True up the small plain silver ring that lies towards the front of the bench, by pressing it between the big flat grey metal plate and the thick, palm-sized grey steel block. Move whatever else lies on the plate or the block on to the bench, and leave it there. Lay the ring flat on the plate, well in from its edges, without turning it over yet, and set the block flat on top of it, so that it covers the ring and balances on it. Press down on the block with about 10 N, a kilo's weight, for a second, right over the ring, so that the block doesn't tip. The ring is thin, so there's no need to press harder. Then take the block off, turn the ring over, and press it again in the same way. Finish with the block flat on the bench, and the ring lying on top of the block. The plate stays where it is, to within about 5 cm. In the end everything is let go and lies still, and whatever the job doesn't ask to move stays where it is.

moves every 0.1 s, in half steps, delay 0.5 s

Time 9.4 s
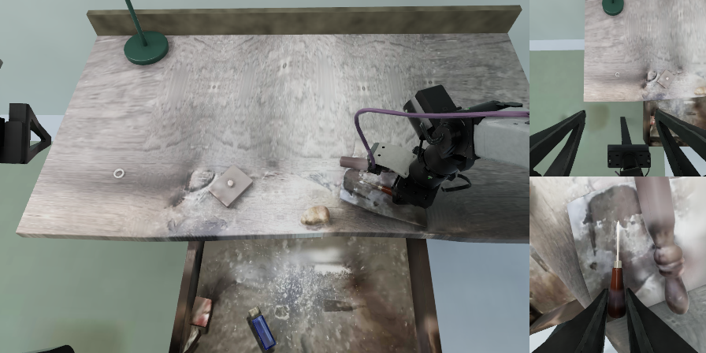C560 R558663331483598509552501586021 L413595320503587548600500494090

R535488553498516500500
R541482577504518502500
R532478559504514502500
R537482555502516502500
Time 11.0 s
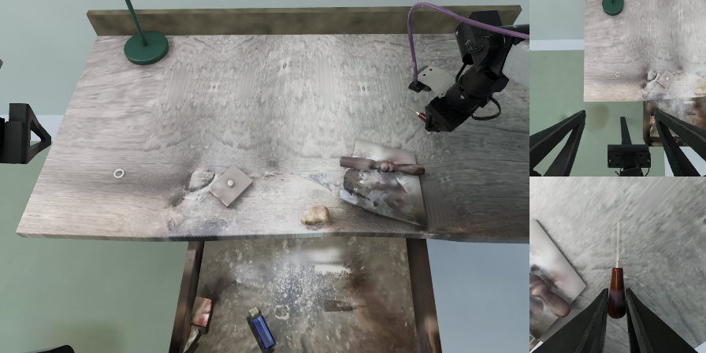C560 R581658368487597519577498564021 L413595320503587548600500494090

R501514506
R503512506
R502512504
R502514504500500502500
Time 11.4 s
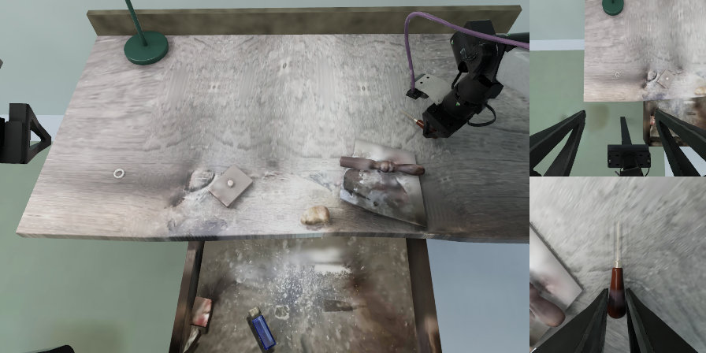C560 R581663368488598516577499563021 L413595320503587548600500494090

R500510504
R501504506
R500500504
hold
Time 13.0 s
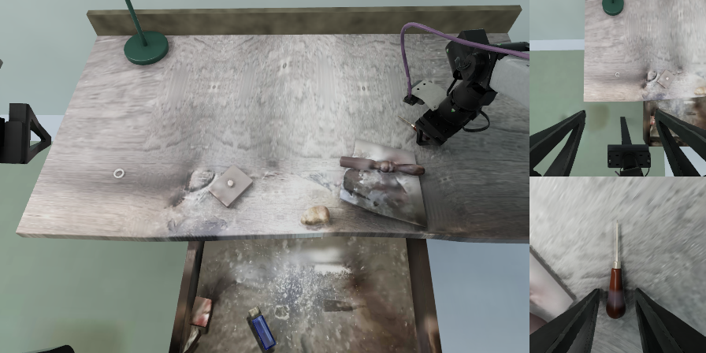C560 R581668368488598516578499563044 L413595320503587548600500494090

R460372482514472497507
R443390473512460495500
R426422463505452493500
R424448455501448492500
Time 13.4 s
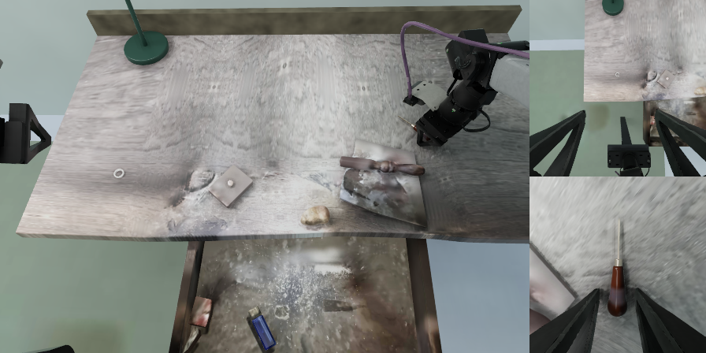C560 R581667367488598514578501563046 L413595320503587548600500494090

R431456454499448492500
R438456456501448492500
R440454455501448490500
R438454456501446490500
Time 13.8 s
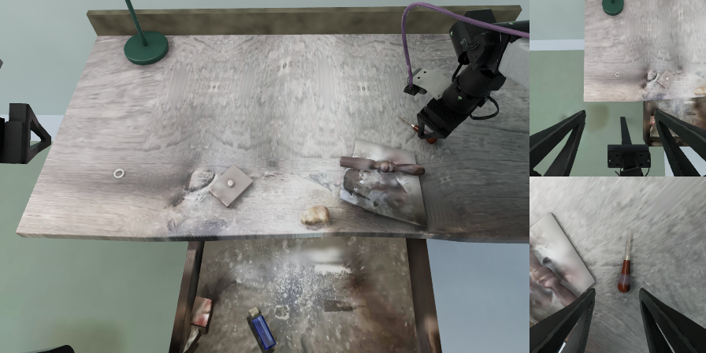C560 R579657366487598515573499569055 L413595320503587548600500494090

R440460457501450492500
R449466465503456494500
R461474471501462494500
R478474480504474496500
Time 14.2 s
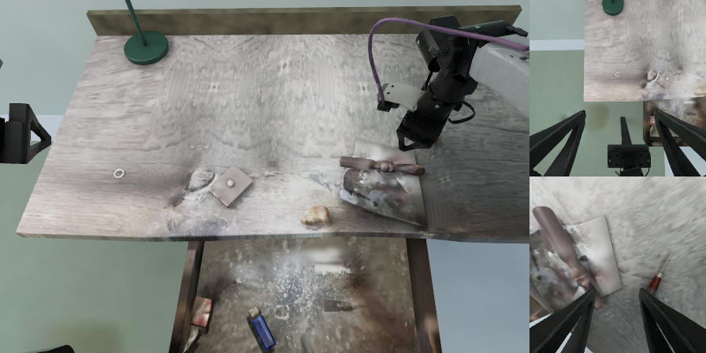C560 R565656358487599507550501586055 L413595320503587548600500494090

R491484487504482498500
R495492494504488498500
R497498494504490498500
R494500497506492499500
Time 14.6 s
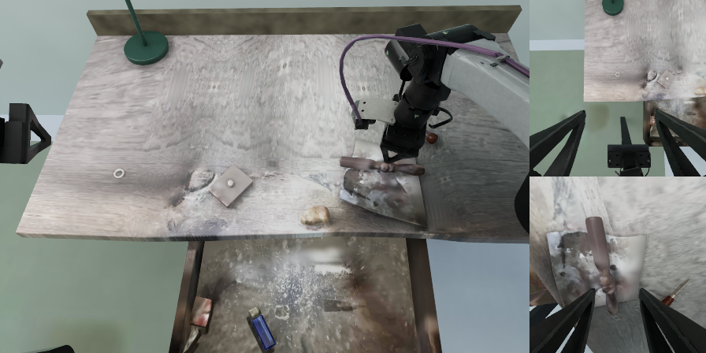C560 R556656352490599502531502595055 L413595320503587548600500494090

R494502497504492500500
R492500497506492499500
R490496501506492501500
R492498499506494499500
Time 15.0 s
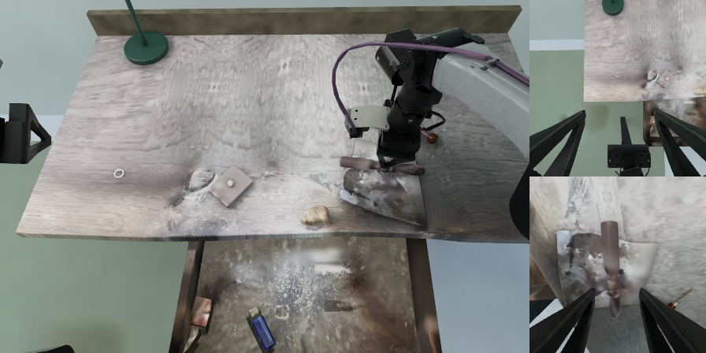C560 R553657350491600500521502598055 L413595320503587548600500494090

R492492501506494501500
R494488499504494500500
R494486499504496500500
R496484498504496500500
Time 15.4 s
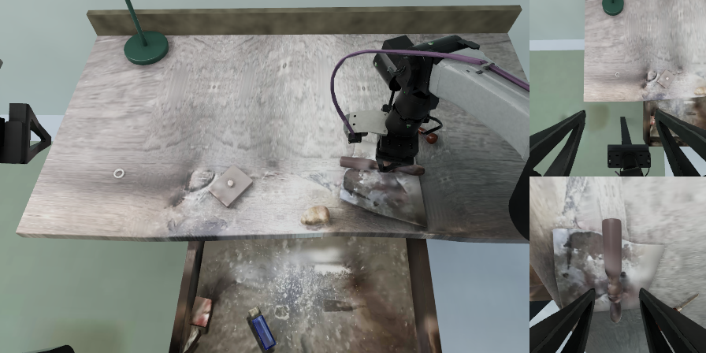C560 R553659349492600499519503598055 L413595320503587548600500494090

R496484498504496500500
R496484498504496502500
R496484500504496502500
R496484498504496500500
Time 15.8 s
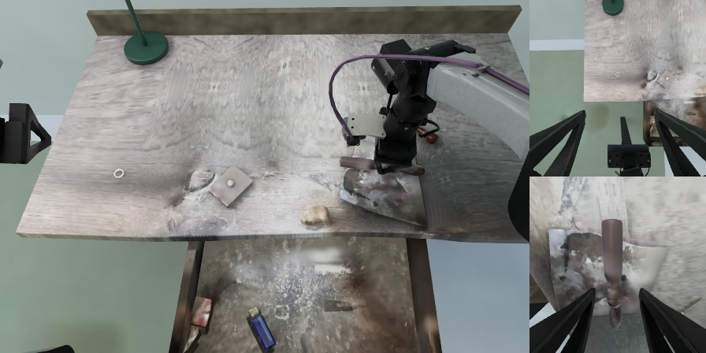C560 R553661349492600499518502598055 L413595320503587548600500494090

R496484498
R496484498
R496484498
R496484498
R496484498
R496484498
R498486500
R500486500
R502486500
R500486500
R494502499
R486520497
R486530497
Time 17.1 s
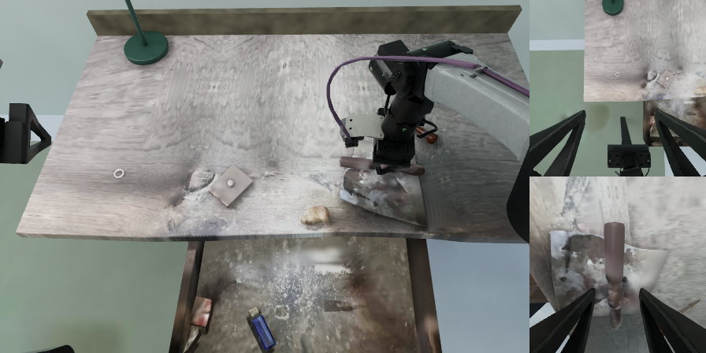C560 R552661349492600500517502599055 L413595320503587548600500494090

R488530503
R496538504502502502500
R502544502498502500500
R504548498494504499500
R506546495492504499500
R505546493492504499500
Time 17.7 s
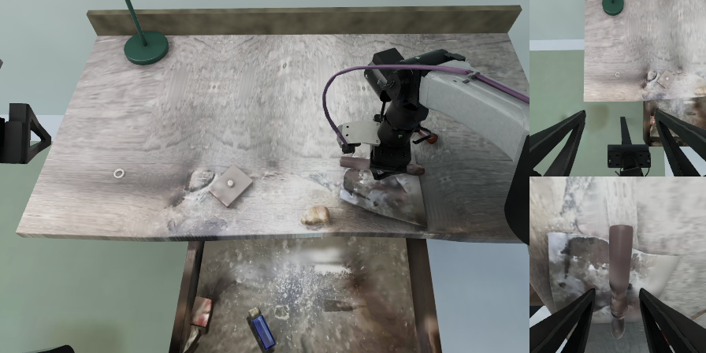C560 R551664347493600499515502599055 L413595320503587548600500494090

R505544493492504497500
R504524498496504500500
R502504504500504502500
R502504504500504502495
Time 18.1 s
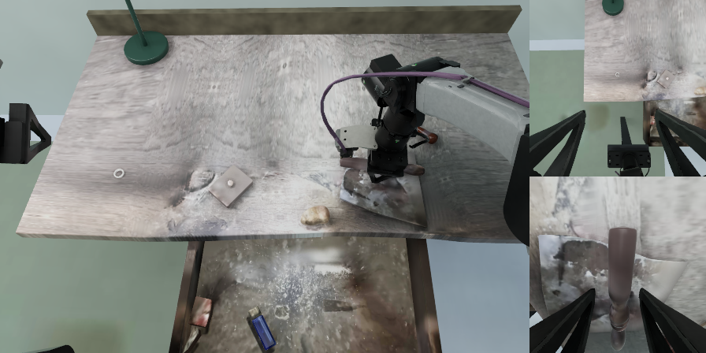C560 R550667347492600500515501599055 L413595320503587548600500494090

R502506504500504502495
R502506502500504502490
R502506502500502500490
R504506500498504500490
R504506500498504500490
R504506500498504500490
R504506500498504500490
R504506500498504500490
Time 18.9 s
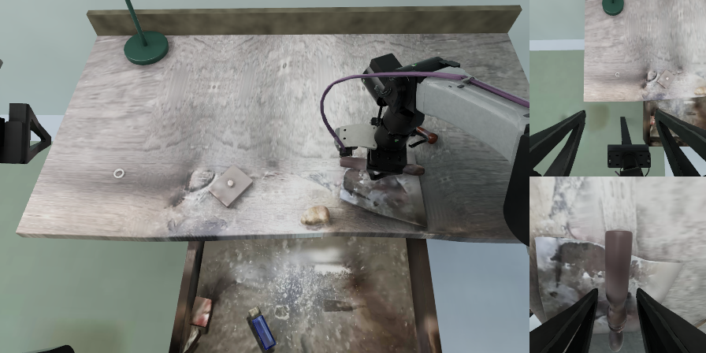C560 R550667348492600501515500599046 L413595320503587548600500494090

R504506500498504500490
R504506500498502500490
R502506500498502500490
R500506498500502500495
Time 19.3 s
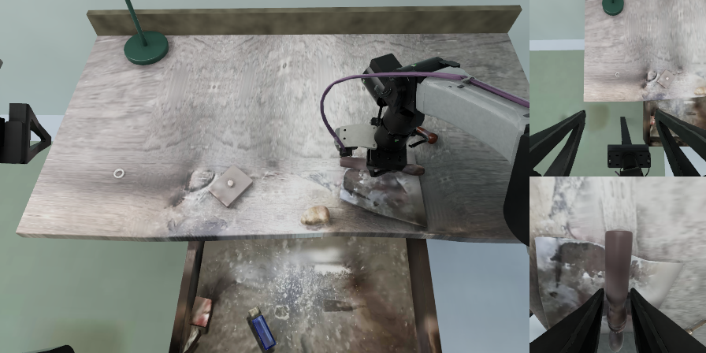C560 R550667348492600501515500599031 L413595320503587548600500494090

R500506498500500500495
R502506498498500500495
R504506498498502500505
R502506498
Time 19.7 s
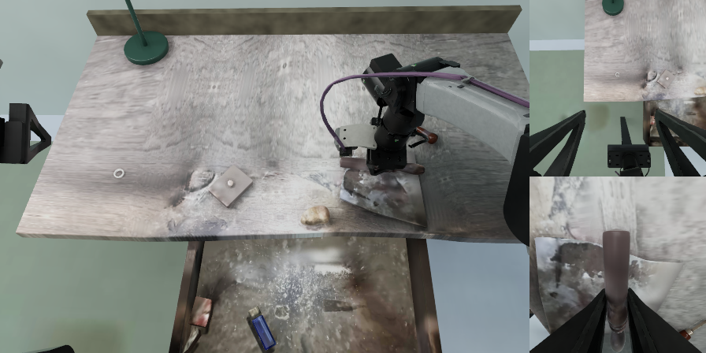C560 R550667348492600501516500599024 L413595320503587548600500494090

R500506498
R500506498
R500506498
R502506498
R502506498
R502506498
R500506496
R500506496
R502506496
R502506498
R502468496500500502500
R501428494504500502500
R518394494
R533362493506504503500
R555366505508508503500
R577390511508512503500
R589422510504512502500
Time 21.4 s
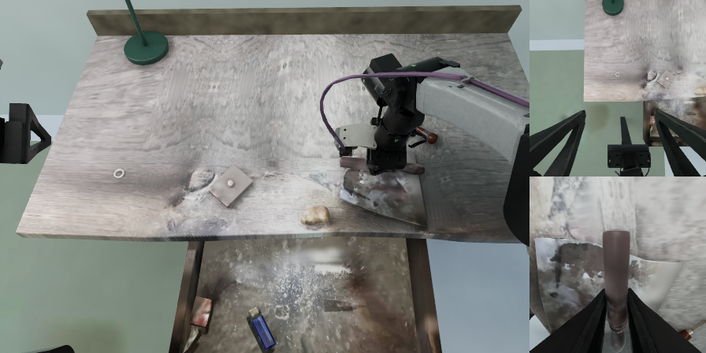C560 R550667348492600501516500599024 L413595320503587548600500494090

R591446508502510502500
R587450508504508502500
R582446513506508501500
R582446515508508501500
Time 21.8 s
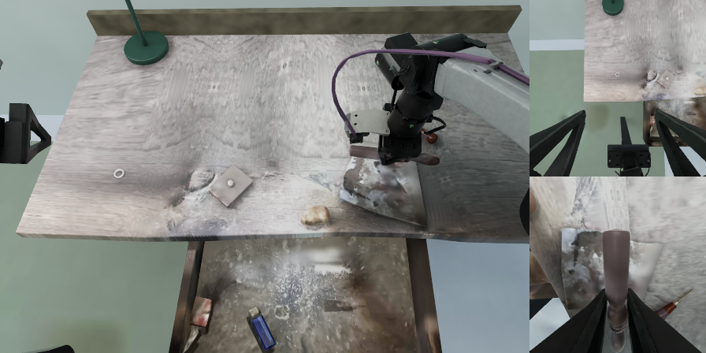C560 R553656347492600501519500598024 L413595320503587548600500494090

R584450516508508501500
R584456518508508501500
R586466516508508501500
R584480516506508501500
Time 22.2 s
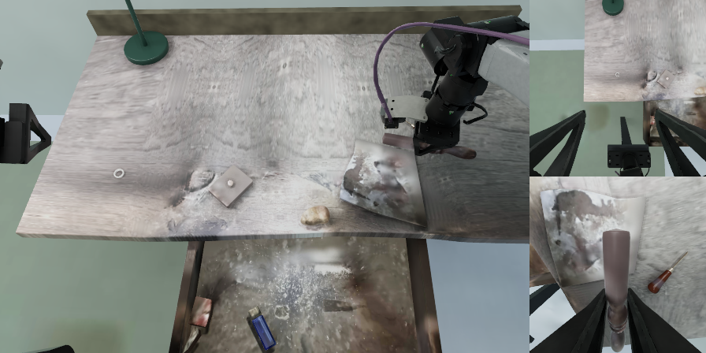C560 R570651350493600500529502596024 L413595320503587548600500494090

R582492517504508502500
R553492513
R552504515502502502500
R557516513498504502500
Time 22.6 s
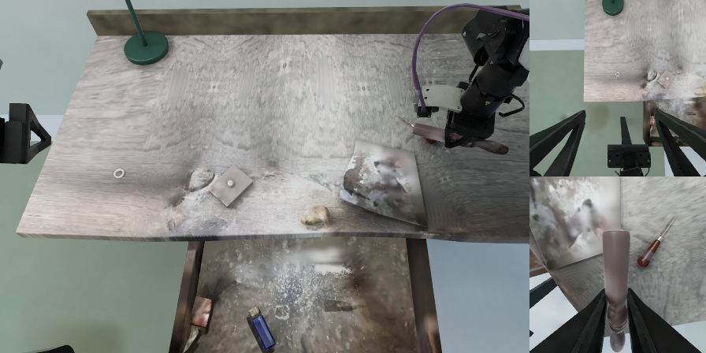C560 R583649352493600501536501593024 L413595320503587548600500494090

R564520516498504502500
R566532514498506502500
R565538510498506502500
R541528508
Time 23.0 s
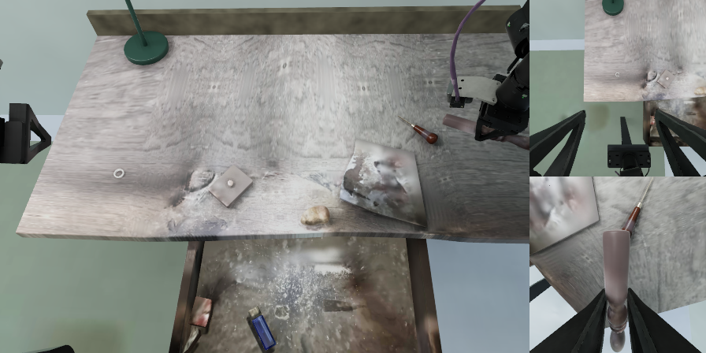C560 R598648354493600505544499590024 L413595320503587548600500494090

R521534514
R507536515506496501500
R503538514506496501500
R501542508
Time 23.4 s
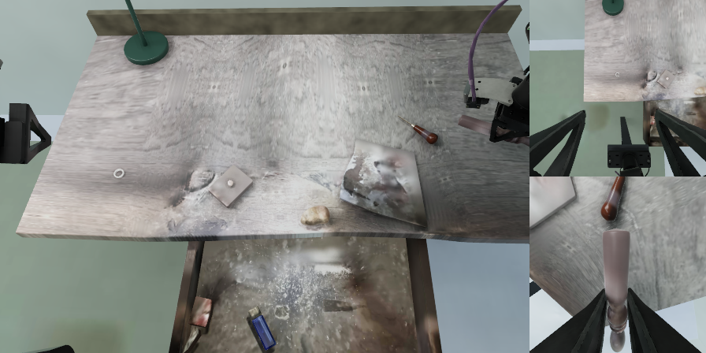C560 R608652356493600503548501588024 L413595320503587548600500494090

R499534510
R499532510
R499530506
R498526504
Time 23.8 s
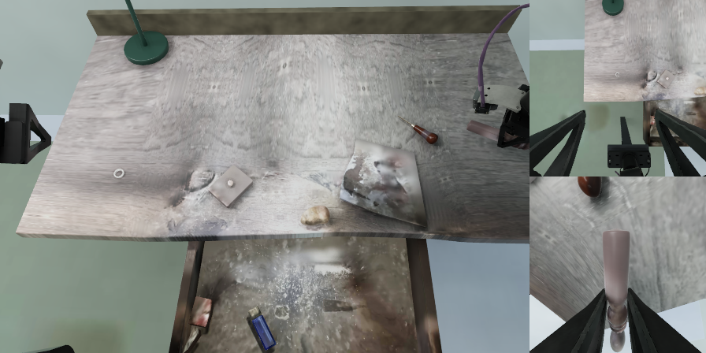C560 R613657356493600503551501586024 L413595320503587548600500494090

R496524504
R496524504
R496526502
R498524502
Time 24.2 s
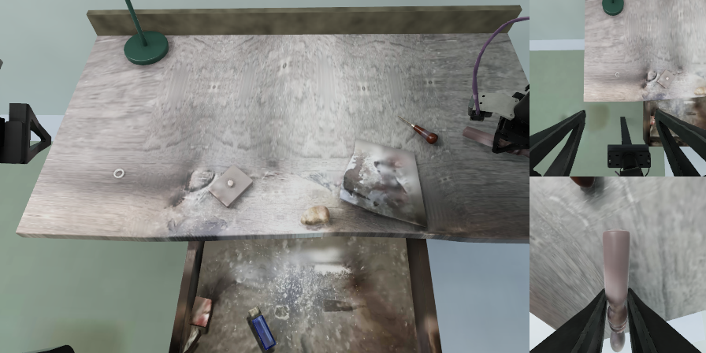C560 R613663357493600504550500586024 L413595320503587548600500494090

R498518500
R498512502
R496508500
R496508500
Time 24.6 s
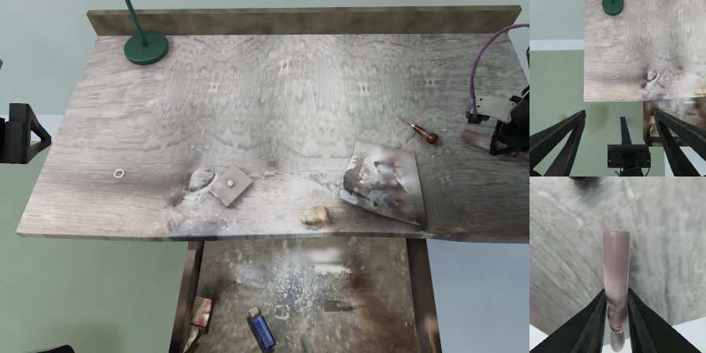C560 R613665357493600504550500586024 L413595320503587548600500494090

R496508500
R496508498
R496508498
R498508498
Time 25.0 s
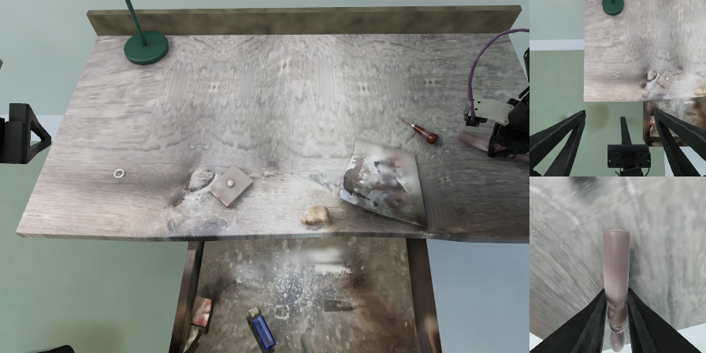C560 R613667357494600504550499586024 L413595320503587548600500494090

R498506498
R496506498
R496506500
R496506498
R498506500
R498506500498496502524
R496506500498496502524
R496506500498496502515
R498504500
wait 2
R498478500502496502500 L523520508498504500460
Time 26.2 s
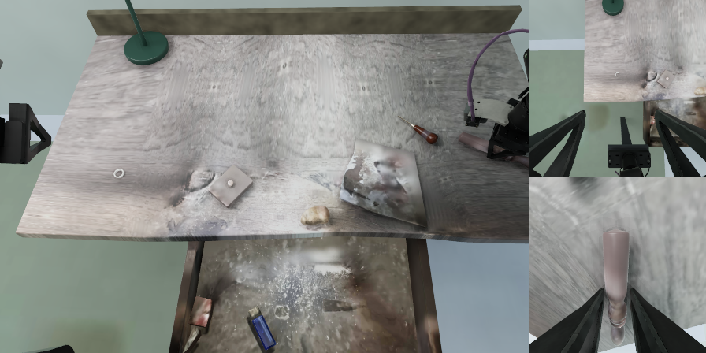C560 R613667357494600504550499586039 L413595320503587548600500494090

R498454500 L543538514494510503460
R496432498504498502500 L560554521492512503467
R496434502506498501500 L538536519496506502488
R496422496506498501500 L534538525498504502494
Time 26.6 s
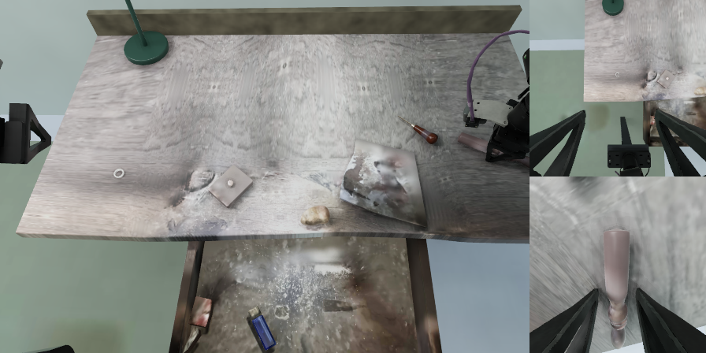C560 R613668357493600504550500586047 L413595320503587548600500494090

R497404492506498501500 L539542531498504502500
R497382494508498501500 L553556531494508503500
R496394496510498501500 L541542526496504502500
R493408493506498501500 L539540527496504502500
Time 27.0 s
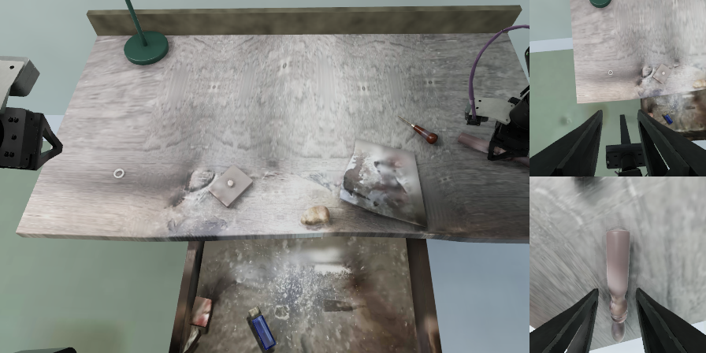C560 R613666357493600503550501587047 L421601321506590544599500486042

R493422489 L543542528498504502500
R495426490 L555554531494508505500
R495442490 L542544524496506502500
R495478488498498502500 L540542524496504502500
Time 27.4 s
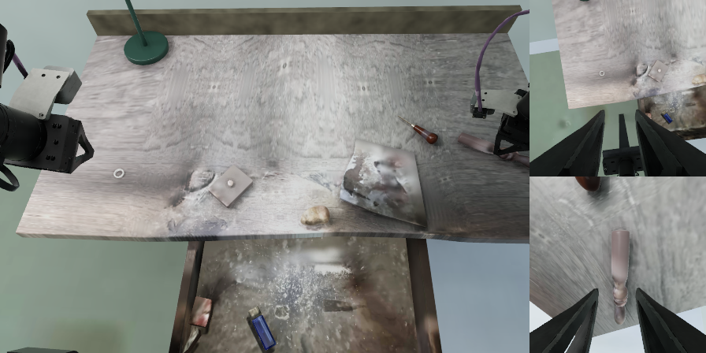C560 R613660356493600502550501587047 L427607323508591541598500481039

R495506490 L543544526498506502500
R495524494 L555556529494508505500
R496520496 L542548522494506503500
R498504504 L542546522496506502500
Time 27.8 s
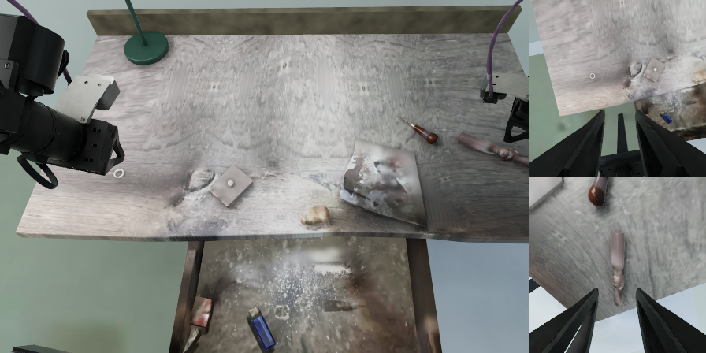C560 R613649357494600505550499587047 L437616326509593537597501474039

R501484512508498501500 L544546522496506502500
R499482510508498501500 L557556527494510505500
R499482506506498501500 L544548520494506503500
R497482506506498501500 L542544522496506502500
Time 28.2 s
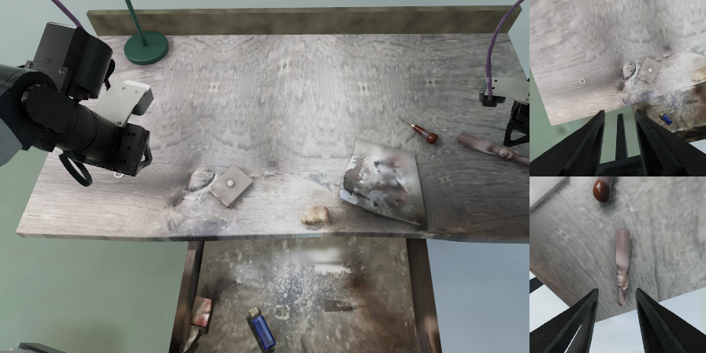C560 R613650355493600502550502587047 L444621329510594534595501469039

R499482506506498501500 L547538526498506502500
R499482506506498501500 L559550531496510502500
R499482506506498501500 L549536526496508502500
R497482506506498501500 L549534528498508500500
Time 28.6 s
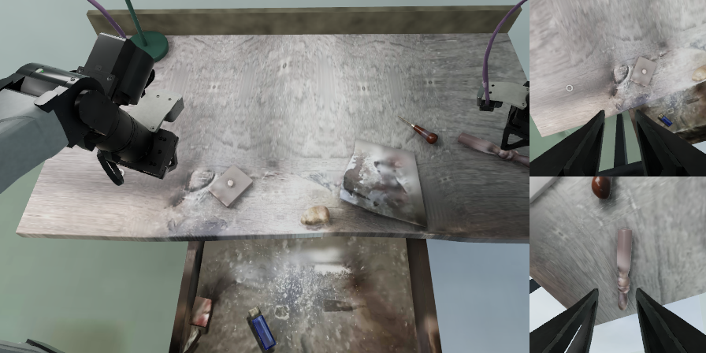C560 R613653354493600501550503587047 L452629332511595530593501464039

R497482506506498501500 L551532529498508500500
R497482506506498501500 L561542532496510500500
R499482506506498501500 L561554528496510502500
R499482506 L552554521496510500500
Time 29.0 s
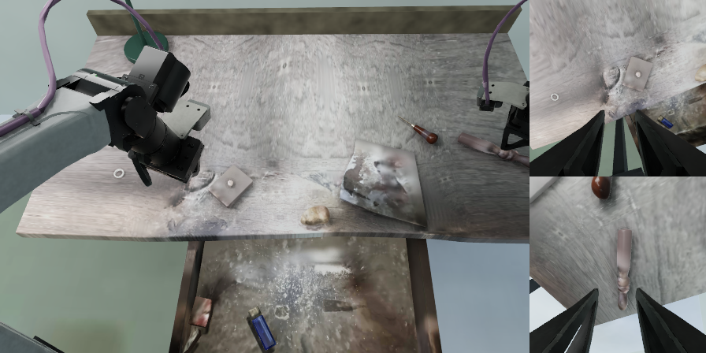C560 R613653354493600501550502587047 L460639334510597524591501458039

R499482506 L540544518498508500500
R499482506 L528530518
R498482504 L522524516
R501482506 L515524513
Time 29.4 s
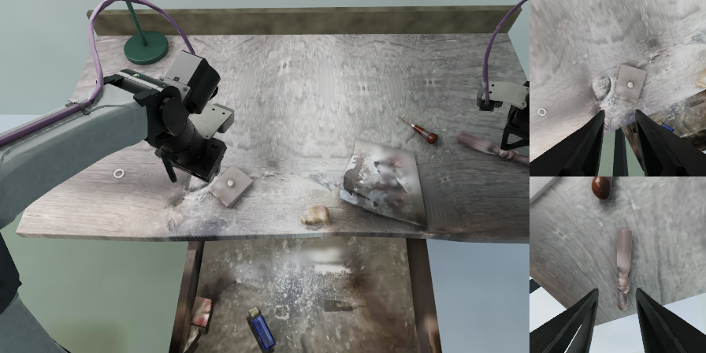C560 R613653355493600501550503587047 L468646338510597521588501453039

R501482506 L513526509
R500484504 L511528505
R499482506 L506530499496502500500
R499482506 L504534496494502503500
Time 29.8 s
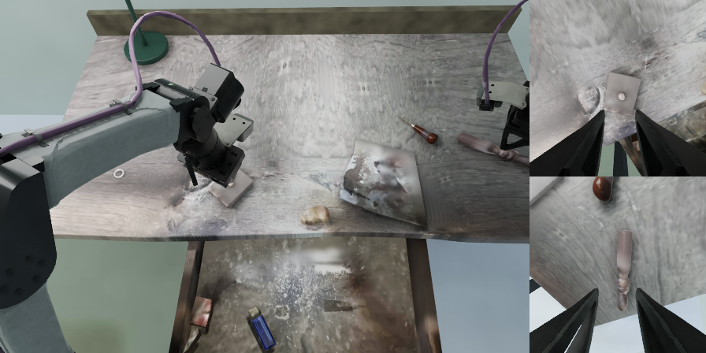C560 R612653355492600501549503587047 L474653339510598518586501449039

R498482504 L501536494494502503500
R500484504 L501534494494502503500
R500482504 L501528492
R498484504 L501522492
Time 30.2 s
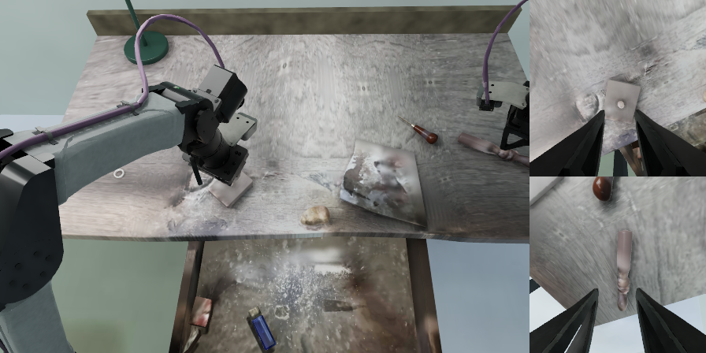C560 R612653355492600502549502587047 L475655341511597520586501449039

R498484504 L499518492
R498484504 L499518490
R500482504 L499518490
R500484504 L499518490
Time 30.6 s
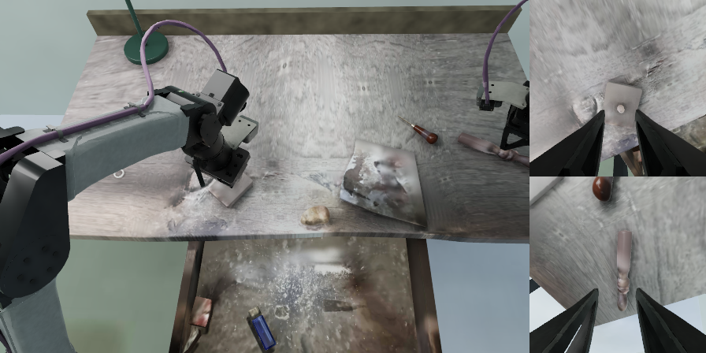C560 R612653355492600502549502587047 L476658342511597520586501449039

R500484504 L499518490
R498484504 L497518490
R498484504 L497518490
R498484504 L499516492
R500484504 L499512494
R500484504 L499510494
R500484504 L499510494
R500484504 L499510494
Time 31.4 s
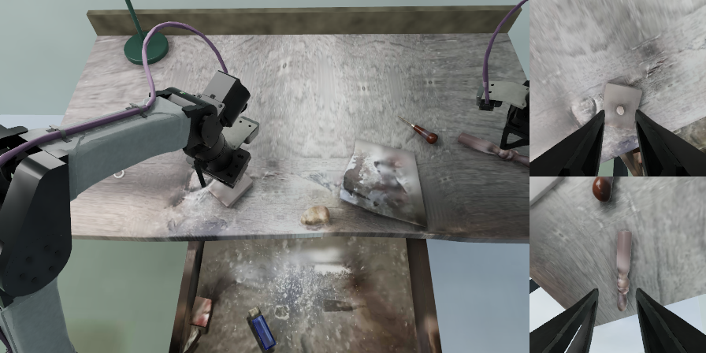C560 R612653355492600502549502587047 L476659342511597520586501449039

R500484504 L499510494
R500486502 L499510494
R500490502 L499510494
R500492502 L499508494
R500494502 L499506494
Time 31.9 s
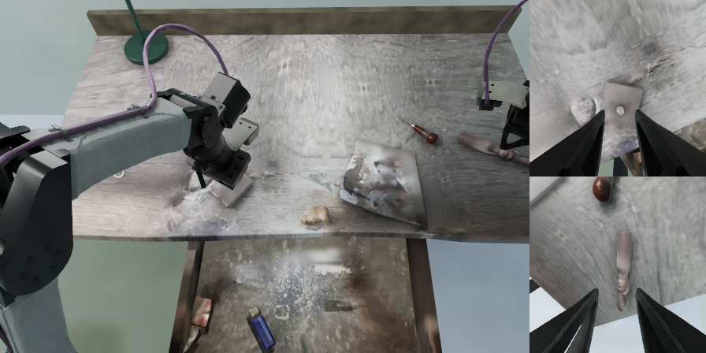C560 R612653355492600502549502587047 L476659341510598519586501449039

R500494502 L500504496
R500494502 L500502496
R500494502 L500502496
R500494502 L500502496
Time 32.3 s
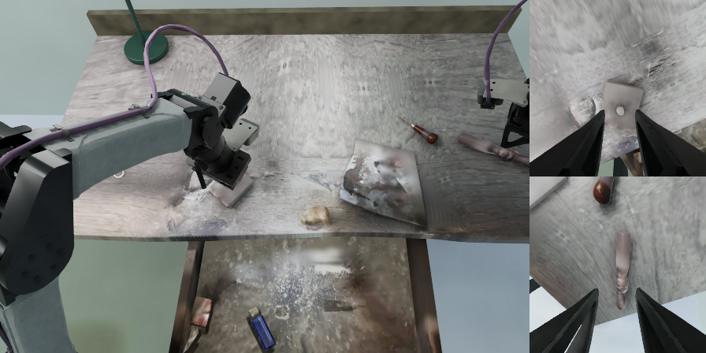C560 R612652355492600503549501587047 L476660341510598519586501449039

R500494502 L500502496
R500494502 L500502496
R500496502 L500502496
L500502496
L498502496
L498502498
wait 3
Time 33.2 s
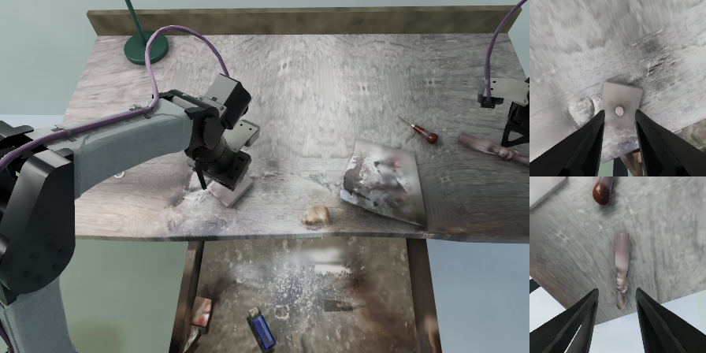C560 R612651355492600504549501587047 L476660341510598518586501449039

hold
L496512498
L492526497
L492524497
L496526500
L503520508502500498500
L503520508
L503522508500500500500
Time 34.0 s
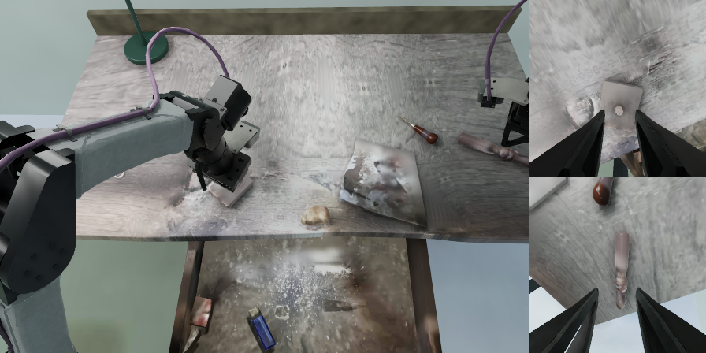C560 R612651355492600504549501587047 L476661340510598517586501448039

L503522506
L500522504
L500522504
L501512508502498500500
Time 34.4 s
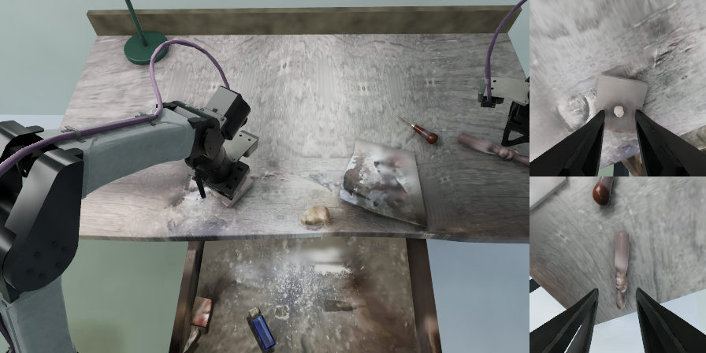C560 R612651355492600504549501587047 L475665338509598516585500448039

L503502510504500498500
L503504510504500498495
L503504510504500498495
L501504508504498498494
L501504508502498500494
L499504506502498500494
L499504506502498500494
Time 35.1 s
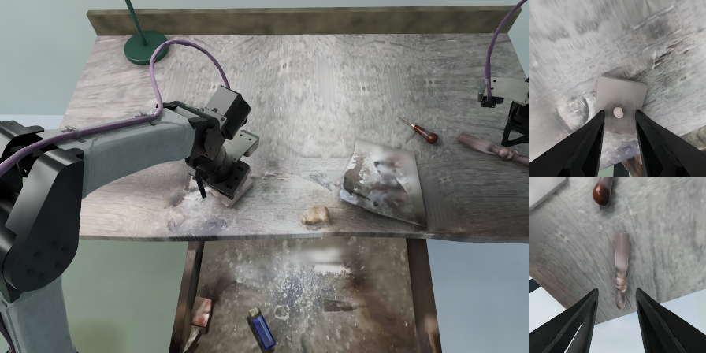C560 R612651355492600504549501587047 L475665339510598516585500448038

L499504506502498500494
L498504504502498500494
L498504504502498500494
L498504504502498500494
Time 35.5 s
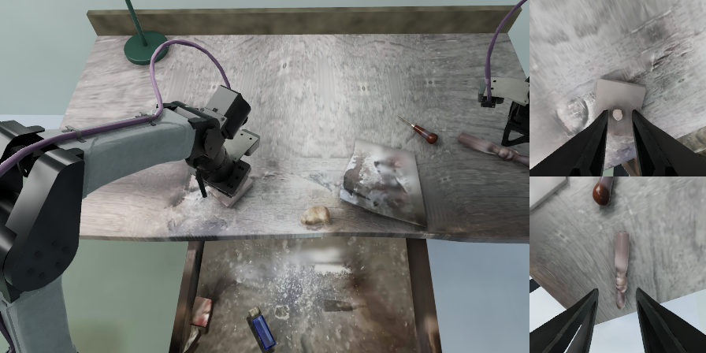C560 R612651355492600504549501587047 L475665339511598517585500447031

L496504504500498500494
L496504502500498500494
L496504502500498500494
L496504502500498500495
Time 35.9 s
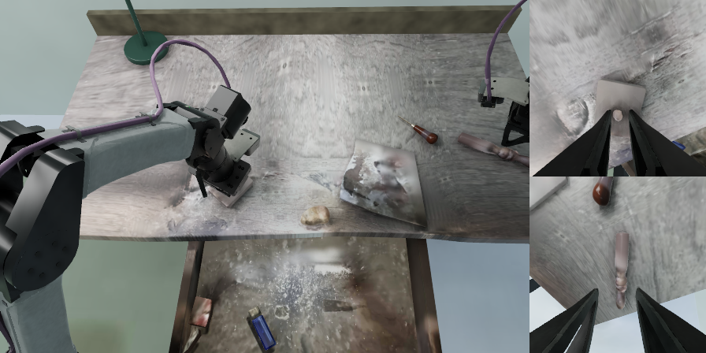C560 R612651355492600504549501587047 L476665339511598517585500447021

L496504502500498500495
L498504502500498500495
L498504502500498500495
L498504502500498500507
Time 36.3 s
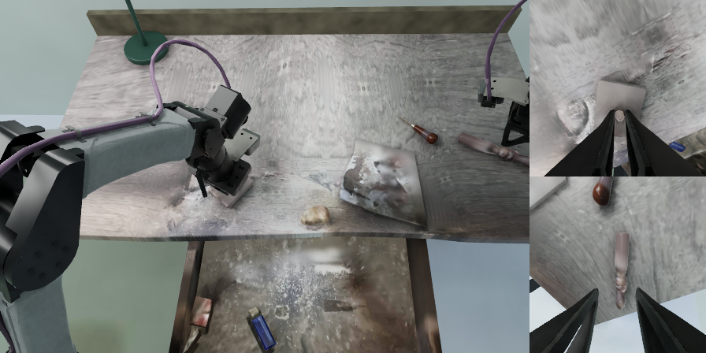C560 R612651355492600504549501587047 L476665340511598517585500447014

L498504502
L496504502
L498504502
L498504502
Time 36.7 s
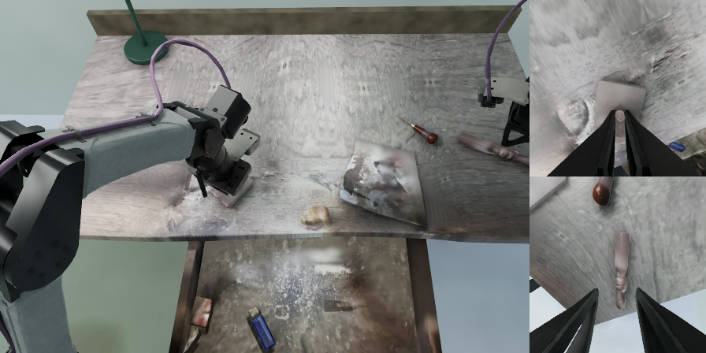C560 R612651355492600504549501587047 L476665340511598517585500447011

L498504502
L496504502
L498504502
L498504502
L498504502
L498504502
L498504502
L498504502
L496464500504500500500
L496426500506500497500
L506404522506500497500
L519382548510500495500
L535396577513500493500
L537438577508500497500
L528488562498500502500
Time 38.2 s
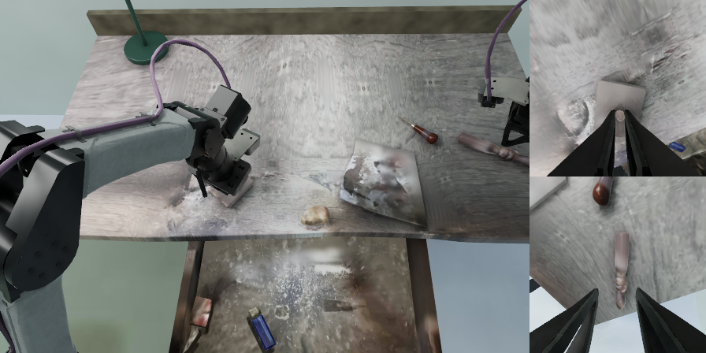C560 R612651355492600504549501587047 L476665340511598517585500447012

L525514554494502505500
L523510556
L518492545
L510500525
